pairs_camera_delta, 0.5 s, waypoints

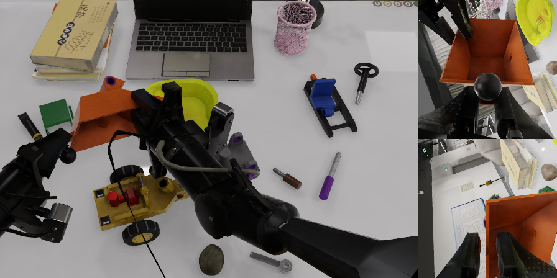R -102 -49 633, -58 -61 54, -19 75 64, 16. L -214 7 608, 44 -66 61, -42 45 79, 14. Camera 726, 0 -56 -83

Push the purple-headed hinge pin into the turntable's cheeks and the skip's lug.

R: position x=+16 y=+16 z=-17 rotation rx=+0.4 ry=+0.1 rz=-0.4 grip=+1 | L: position x=+0 y=+0 z=+0 rotation rx=+0.2 ry=+0.0 rz=+0.1 grip=-14
